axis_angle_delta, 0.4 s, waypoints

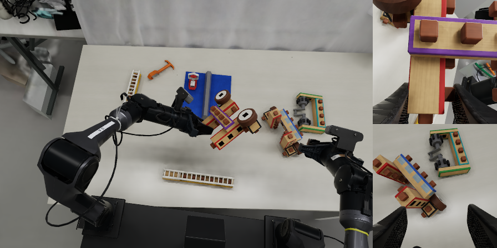R 248 -351 230, 63 -11 -77, -17 -99 0, 62. L 277 -5 213, 3 -89 -45, -68 -35 64, 43. Camera -38 35 950, 39 3 -92, 11 -99 2

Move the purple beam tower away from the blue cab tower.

right position: 0.0 0.0 0.0; rotation: -0.44 0.54 0.72 0.1; gripper: 6.3
left position: 2.1 3.9 2.8; rotation: -0.26 0.71 0.66 20.0; gripper: 0.0
